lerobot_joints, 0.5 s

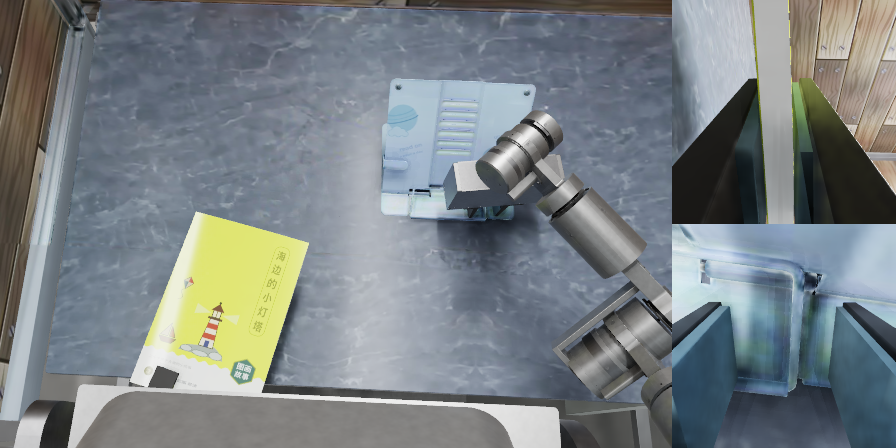R joints 137 -96 41 62 29 -96 -142, 431 -230 15, 4 2 -100, 14 -99 -1, 34. L joints -17 -95 127 -104 8 -50 -59, 126 215 122, 96 -28 -1, 1 0 100, 7. Camera 62 -11 957, 33 2 -94, 5 -100 0
{"right_j1.pos": 136.7, "right_j2.pos": -96.2, "right_j3.pos": 41.0, "right_j4.pos": 61.9, "right_j5.pos": 29.3, "right_j6.pos": -96.1, "right_j7.pos": -142.2, "right_grip.pos": 41, "left_j1.pos": -17.2, "left_j2.pos": -94.5, "left_j3.pos": 126.6, "left_j4.pos": -103.9, "left_j5.pos": 8.5, "left_j6.pos": -49.8, "left_j7.pos": -59.3, "left_grip.pos": 8}

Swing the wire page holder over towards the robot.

{"right_j1.pos": 136.8, "right_j2.pos": -96.0, "right_j3.pos": 40.9, "right_j4.pos": 61.9, "right_j5.pos": 29.4, "right_j6.pos": -96.0, "right_j7.pos": -142.1, "right_grip.pos": 34, "left_j1.pos": -17.2, "left_j2.pos": -94.5, "left_j3.pos": 126.6, "left_j4.pos": -103.9, "left_j5.pos": 8.5, "left_j6.pos": -49.8, "left_j7.pos": -59.3, "left_grip.pos": 0}
